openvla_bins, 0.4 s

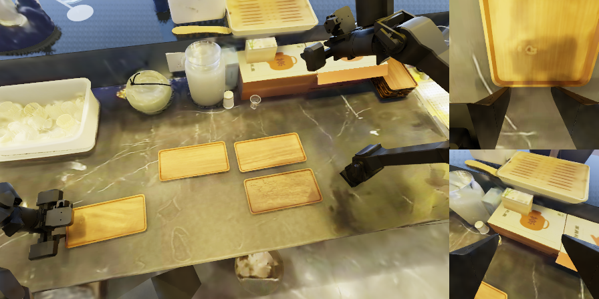R 267 -294 633, -38 -31 87, 86 -48 20, 86. L -508 240 680, 0 42 91, 21 89 -41, 56. Camera 732, 0 -42 -91

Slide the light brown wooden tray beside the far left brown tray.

128 128 128 128 128 128 254 145 125 129 128 129 129 166
